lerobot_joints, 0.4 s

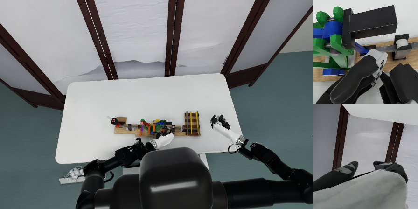R joints 12 -81 34 101 144 -18 -41, 391 -347 219, 94 -18 -29, 13 97 -18, 26, tips -18 139 186, -14 181 189, -25 143 149, -46 148 144, -68 151 138. L joints -34 2 -27 -90 -137 -8 -30, 376 -52 48, 63 11 -77, -15 -96 -26, 12, tips 45 123 189, 46 177 195, 49 130 149, 69 135 140, 89 138 130. Camera -7 12 1143, 47 -3 -88, -7 -100 0
{"right_j1.pos": 11.8, "right_j2.pos": -81.3, "right_j3.pos": 33.7, "right_j4.pos": 100.6, "right_j5.pos": 143.5, "right_j6.pos": -18.4, "right_j7.pos": -41.4, "right_grip.pos": 28, "right_thumb_x.pos": -18.1, "right_thumb_y.pos": 139.2, "right_thumb_z.pos": 185.7, "right_index_x.pos": -13.5, "right_index_y.pos": 180.7, "right_index_z.pos": 188.7, "right_middle_x.pos": -25.0, "right_middle_y.pos": 142.7, "right_middle_z.pos": 149.4, "right_ring_x.pos": -46.4, "right_ring_y.pos": 147.6, "right_ring_z.pos": 143.6, "right_little_x.pos": -67.7, "right_little_y.pos": 150.8, "right_little_z.pos": 138.2, "left_j1.pos": -34.4, "left_j2.pos": 1.7, "left_j3.pos": -26.8, "left_j4.pos": -90.4, "left_j5.pos": -136.7, "left_j6.pos": -8.5, "left_j7.pos": -30.1, "left_grip.pos": 12, "left_thumb_x.pos": 44.6, "left_thumb_y.pos": 123.5, "left_thumb_z.pos": 188.6, "left_index_x.pos": 45.6, "left_index_y.pos": 177.4, "left_index_z.pos": 194.6, "left_middle_x.pos": 49.4, "left_middle_y.pos": 130.4, "left_middle_z.pos": 148.5, "left_ring_x.pos": 69.4, "left_ring_y.pos": 134.5, "left_ring_z.pos": 140.3, "left_little_x.pos": 89.4, "left_little_y.pos": 138.0, "left_little_z.pos": 129.5}

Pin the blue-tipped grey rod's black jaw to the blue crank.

{"right_j1.pos": 11.8, "right_j2.pos": -81.3, "right_j3.pos": 33.7, "right_j4.pos": 100.6, "right_j5.pos": 143.5, "right_j6.pos": -18.4, "right_j7.pos": -41.4, "right_grip.pos": 29, "right_thumb_x.pos": -18.1, "right_thumb_y.pos": 139.3, "right_thumb_z.pos": 185.6, "right_index_x.pos": -13.6, "right_index_y.pos": 180.3, "right_index_z.pos": 188.7, "right_middle_x.pos": -25.0, "right_middle_y.pos": 142.7, "right_middle_z.pos": 149.3, "right_ring_x.pos": -46.4, "right_ring_y.pos": 147.6, "right_ring_z.pos": 143.6, "right_little_x.pos": -67.7, "right_little_y.pos": 150.8, "right_little_z.pos": 138.2, "left_j1.pos": -34.6, "left_j2.pos": 1.8, "left_j3.pos": -27.0, "left_j4.pos": -90.7, "left_j5.pos": -136.7, "left_j6.pos": -8.7, "left_j7.pos": -30.4, "left_grip.pos": 0, "left_thumb_x.pos": 44.6, "left_thumb_y.pos": 123.2, "left_thumb_z.pos": 188.6, "left_index_x.pos": 45.6, "left_index_y.pos": 177.5, "left_index_z.pos": 194.6, "left_middle_x.pos": 49.4, "left_middle_y.pos": 130.4, "left_middle_z.pos": 148.5, "left_ring_x.pos": 69.4, "left_ring_y.pos": 134.5, "left_ring_z.pos": 140.3, "left_little_x.pos": 89.4, "left_little_y.pos": 138.0, "left_little_z.pos": 129.5}
